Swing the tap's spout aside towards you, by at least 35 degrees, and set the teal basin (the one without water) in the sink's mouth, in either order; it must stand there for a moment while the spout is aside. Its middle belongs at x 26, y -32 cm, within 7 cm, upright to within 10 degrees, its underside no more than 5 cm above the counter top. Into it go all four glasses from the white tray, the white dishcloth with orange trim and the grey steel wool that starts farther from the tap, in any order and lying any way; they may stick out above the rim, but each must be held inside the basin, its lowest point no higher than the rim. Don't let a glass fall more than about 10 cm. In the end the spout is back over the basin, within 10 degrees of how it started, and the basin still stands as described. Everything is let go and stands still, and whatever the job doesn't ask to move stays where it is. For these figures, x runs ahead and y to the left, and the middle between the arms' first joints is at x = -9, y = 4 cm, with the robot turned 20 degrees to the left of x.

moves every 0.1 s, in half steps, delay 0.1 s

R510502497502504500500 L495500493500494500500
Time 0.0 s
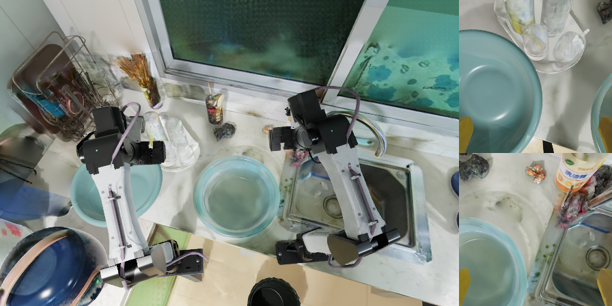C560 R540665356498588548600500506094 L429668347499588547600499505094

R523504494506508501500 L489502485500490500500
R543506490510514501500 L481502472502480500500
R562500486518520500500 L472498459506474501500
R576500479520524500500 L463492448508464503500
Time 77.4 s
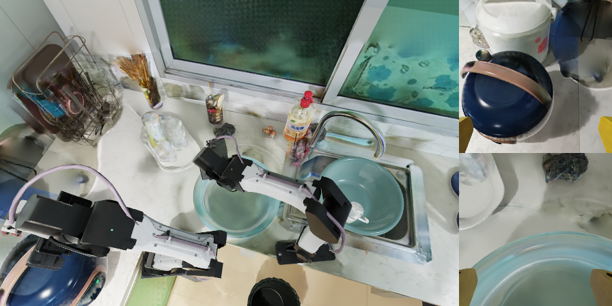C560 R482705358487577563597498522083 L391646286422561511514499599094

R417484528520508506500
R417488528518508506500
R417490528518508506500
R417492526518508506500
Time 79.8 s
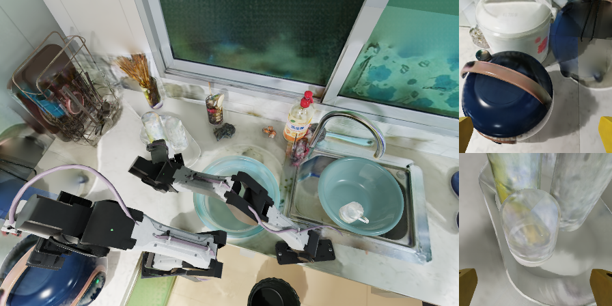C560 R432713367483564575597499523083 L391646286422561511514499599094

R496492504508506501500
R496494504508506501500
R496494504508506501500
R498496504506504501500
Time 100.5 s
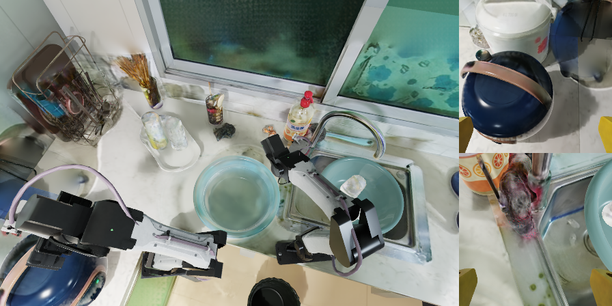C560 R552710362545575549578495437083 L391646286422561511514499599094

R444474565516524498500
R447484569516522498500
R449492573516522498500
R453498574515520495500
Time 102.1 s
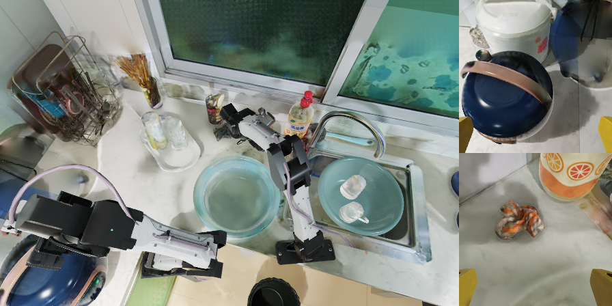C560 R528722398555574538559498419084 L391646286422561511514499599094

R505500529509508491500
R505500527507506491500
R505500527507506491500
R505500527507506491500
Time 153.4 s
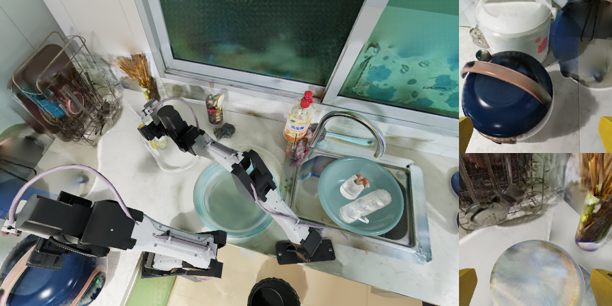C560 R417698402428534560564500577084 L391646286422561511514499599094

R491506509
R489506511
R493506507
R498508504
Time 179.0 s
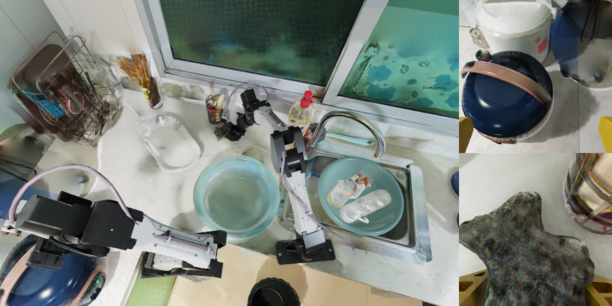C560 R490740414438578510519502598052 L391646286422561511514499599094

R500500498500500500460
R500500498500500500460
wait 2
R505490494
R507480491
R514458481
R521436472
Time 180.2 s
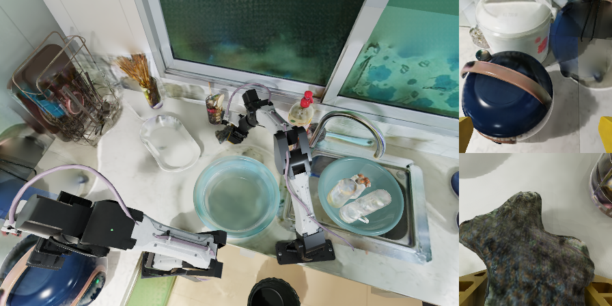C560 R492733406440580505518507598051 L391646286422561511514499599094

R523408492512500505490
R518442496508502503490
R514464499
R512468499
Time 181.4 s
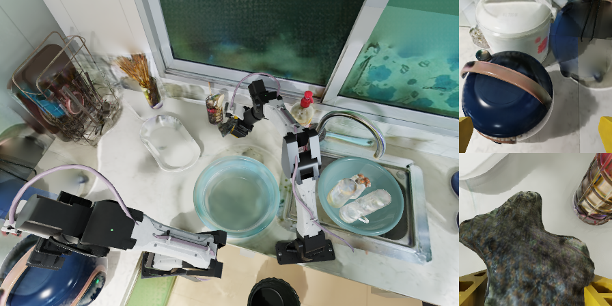C560 R496719405439578510518502598051 L391646286422561511514499599094

R505500494500502502490
R511500491498504500490
R524494484500508500490
R536486481502514500490
R549482473502518500490
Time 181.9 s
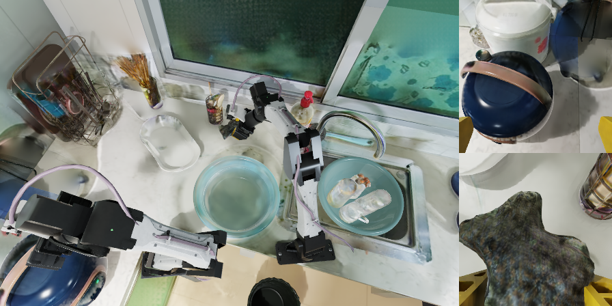C560 R498720402439578510519503598051 L391646286422561511514499599094

R557480467500524498490
R566482464498526496490
R570486463496528496490
R572490463496530496490
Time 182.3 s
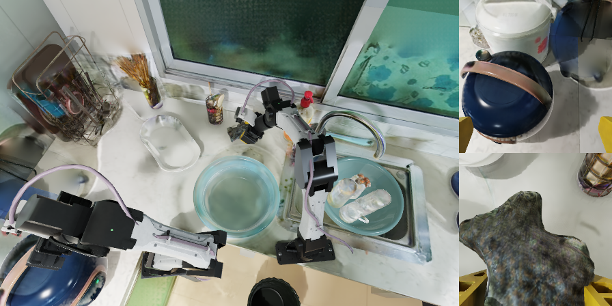C560 R507715395439578517529502596051 L391646286422561511514499599094

R574492461496532496490
R572492463497532494490
R572492463497530494490
R574494461497530494490
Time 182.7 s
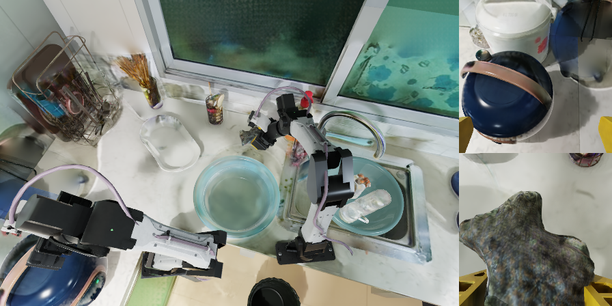C560 R518712387443578524542502591051 L391646286422561511514499599094

R572498463497530494490
R572500461496530496490
R572502459496532496490
R570504459496530496490
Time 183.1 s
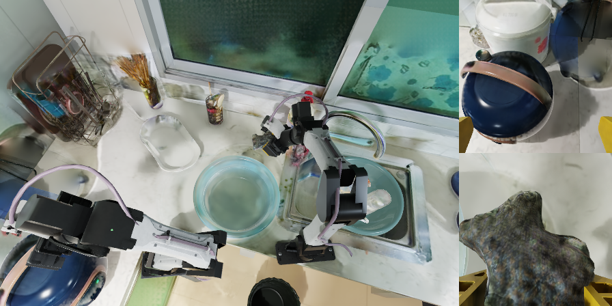C560 R530709379448579531554502584051 L391646286422561511514499599094

R570504457497530494490
R571508455497530494490
R571510453494530495490
R571514451492530495490
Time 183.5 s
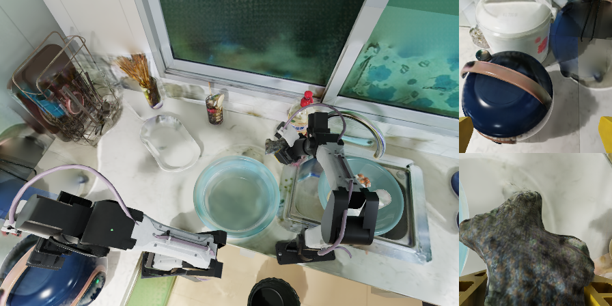C560 R541707371454579540565500576051 L391646286422561511514499599094

R571516449492528495490
R567518448492528495490
R567518448492526495490
R567518446492526495490
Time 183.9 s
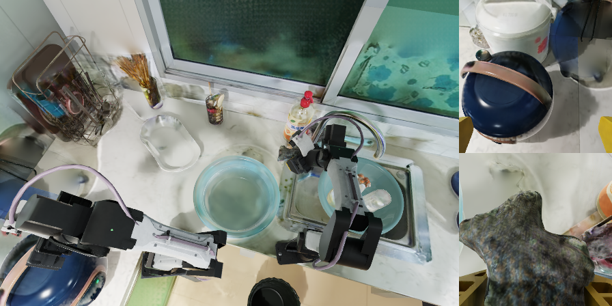C560 R552707362461580545577501564051 L391646286422561511514499599094

R565520448494524495490
R563518448494522495490
R563520446494522497490
R561518448494520497490
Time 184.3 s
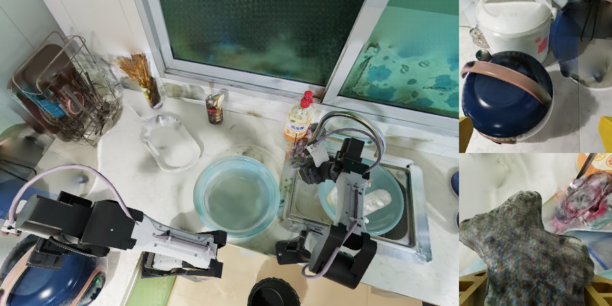C560 R563708352469581549586501551051 L391646286422561511514499599094

R559518447496518498490
R559516447496518500490
R557516449496516500490
R557518449498516500490
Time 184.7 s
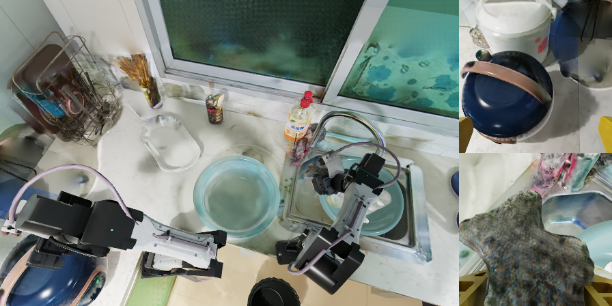C560 R575709343478582552593501537051 L391646286422561511514499599094

R559518449498516500490
R557518451498514500490
R559518451498514500490
R561520452496514502490
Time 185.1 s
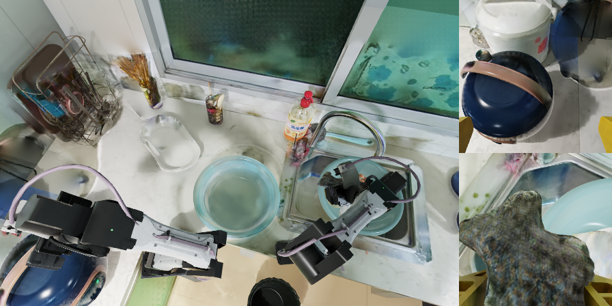C560 R585710334486583554597501524051 L391646286422561511514499599094

R561520454496514502490
R563516456496514500490
R567512456498514500490
R572510457498516500490
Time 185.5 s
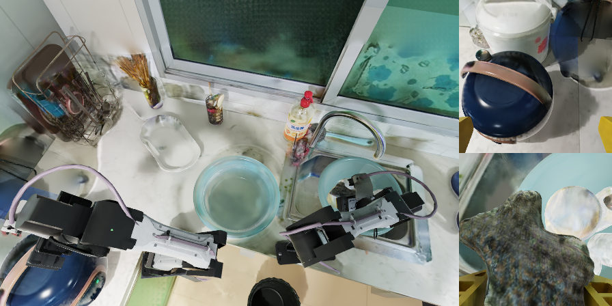C560 R595714325492584554599502511051 L391646286422561511514499599094

R576510457498516498490
R576514459498516498490
R578520463498516498490
R573536477498514498490
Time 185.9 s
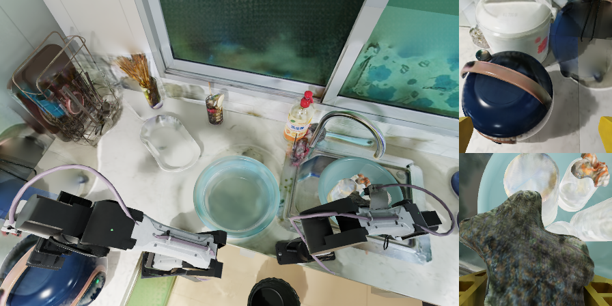C560 R606716317498584554600502500051 L391646286422561511514499599094

R563550490498512500490
R544562506498508504490
R525574516497508510490
R506582523497506514490
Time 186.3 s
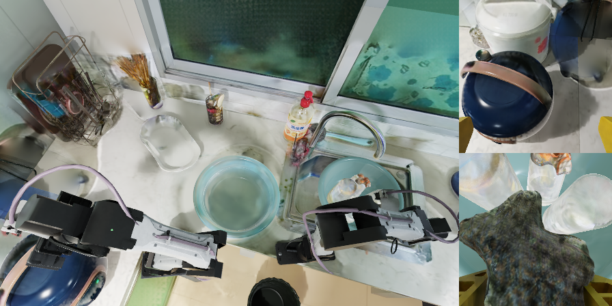C560 R617722316507583555600495495051 L391646286422561511514499599094

R496580526496504516490
R492564519494504516490
R491558513494504516490
R493554507495504512490
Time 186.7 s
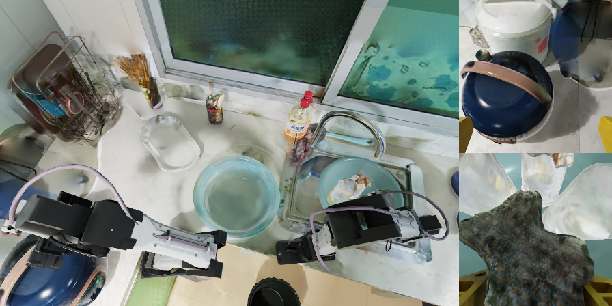C560 R619731319506583555600497494050 L391646286422561511514499599094

R491554505495504512490
R487548505495504512490
R490540503495502512490
R490538503495502512490
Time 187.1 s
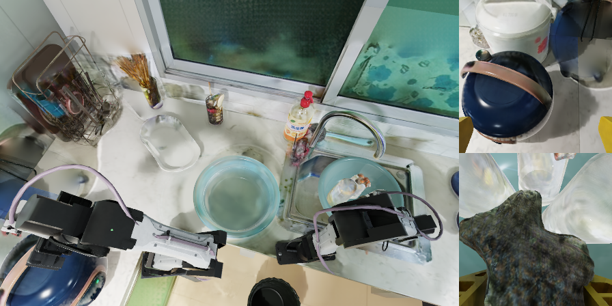C560 R619735320507583555600497493050 L391646286422561511514499599094

R490540501495502512490
R490542501495502510490
R488542501493502511490
R488536501493500511490
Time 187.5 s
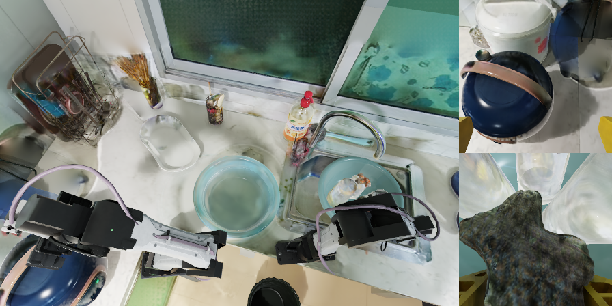C560 R619738321506583555600497492050 L391646286422561511514499599094

R488530501495500510490
R490526501495500508490
R490524501495500508490
R490524501495500510490
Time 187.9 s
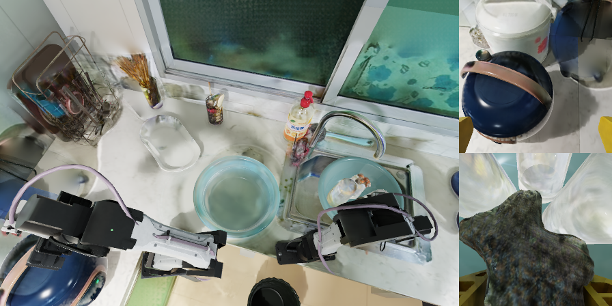C560 R619739321506583555600498492050 L391646286422561511514499599094

R490524501495500510490
R492520499495502508490
R496510498
R498506498
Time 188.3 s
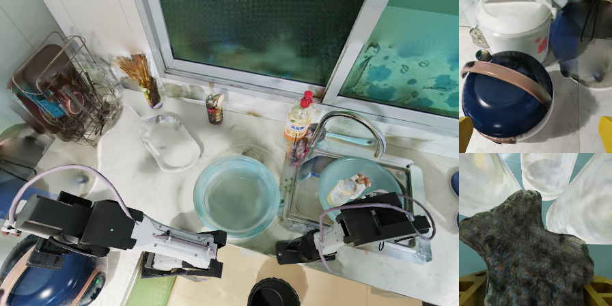C560 R618742321503584554600501492050 L391646286422561511514499599094

R498504500
hold
hold
hold
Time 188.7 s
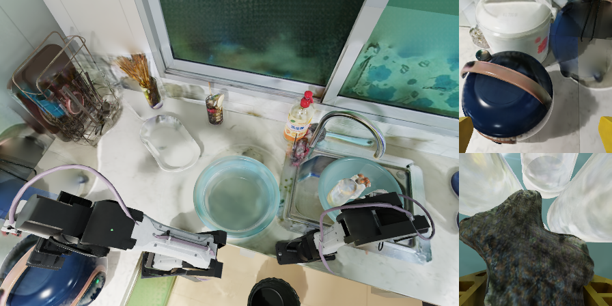C560 R618742321503585553600502492050 L391646286422561511514499599094

hold
R500500500500500500540
R500500500500500500540
R500500500500500500532
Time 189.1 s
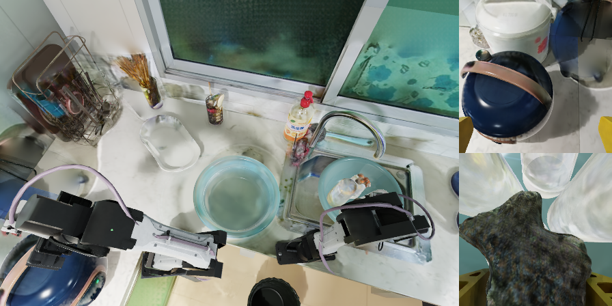C560 R618742321503585553600502491072 L391646286422561511514499599094

hold
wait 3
R500488500
R500478500
R502456500
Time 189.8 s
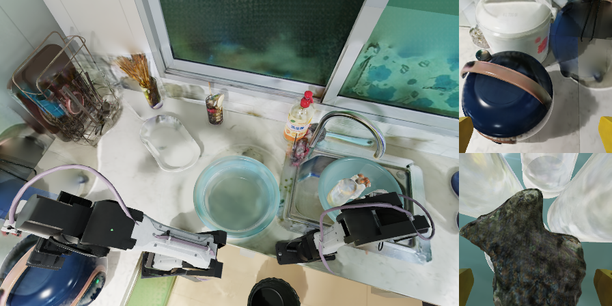C560 R617742321502585553600503491089 L391646286422561511514499599094

R512434501501500494500
R526406502503500486500
R532392503506500484500
R528382501508500485500
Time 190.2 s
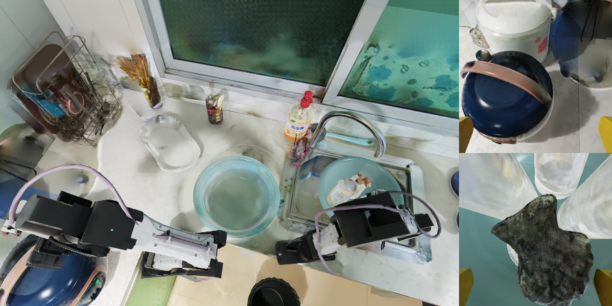C560 R615735320498585552599507492089 L391646286422561511514499599094

R526378497509500485500
R524372496511498485500
R525368492514498483500
R525376492514498481505
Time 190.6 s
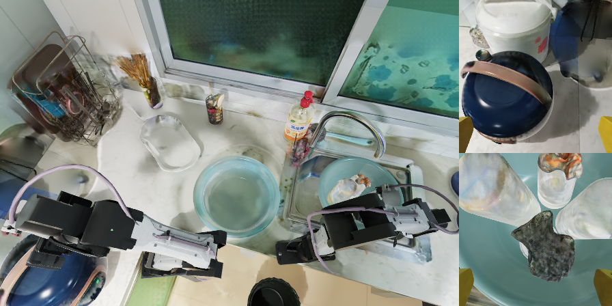C560 R615719319497585553599509491089 L391646286422561511514499599094

R523386492514498481505
R518420496512498483500
R518448500509498485500
R512466501507498489500
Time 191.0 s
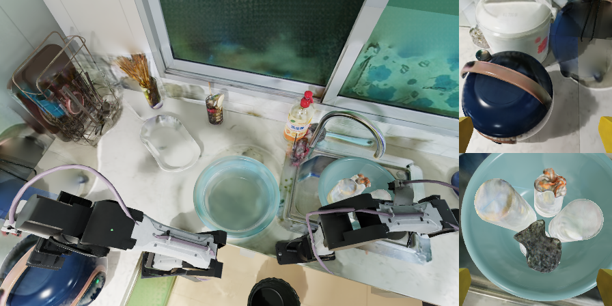C560 R617706318500583556599506492093 L391646286422561511514499599094

R510470499507500489500
R510470499505500488500
R508472499505500490500
R508474499505500490500
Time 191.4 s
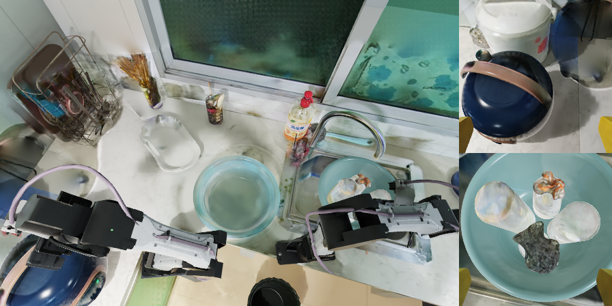C560 R617705318501582557600505492093 L391646286422561511514499599094

R506484501503500494500
R502492500
hold
hold
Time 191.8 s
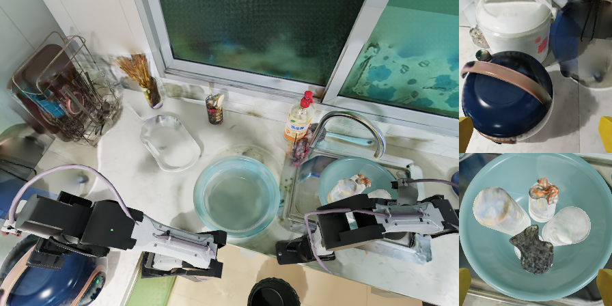C560 R618702318503581559600502492093 L391646286422561511514499599094

hold
hold
hold
hold
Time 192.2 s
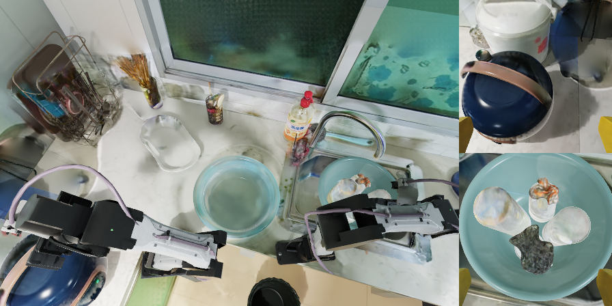C560 R618702318503581559600502492093 L391646286422561511514499599094

hold
hold
hold
hold
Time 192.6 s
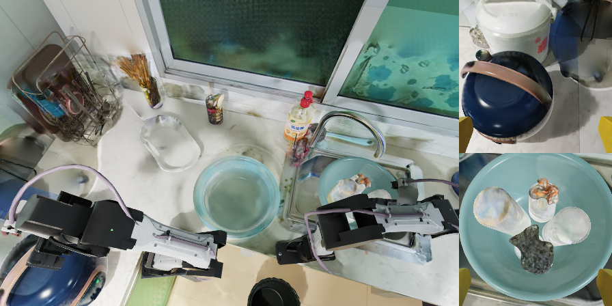C560 R618702318503581559600502492093 L391646286422561511514499599094

hold
hold
hold
hold
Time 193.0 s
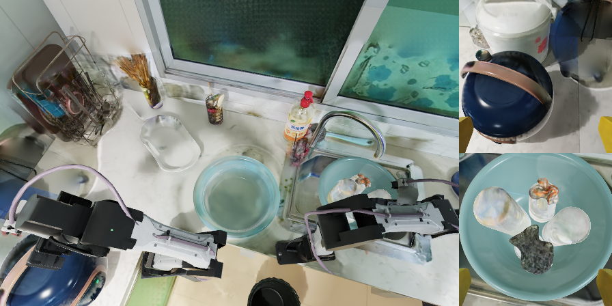C560 R618702318503581559600502492093 L391646286422561511514499599094

done
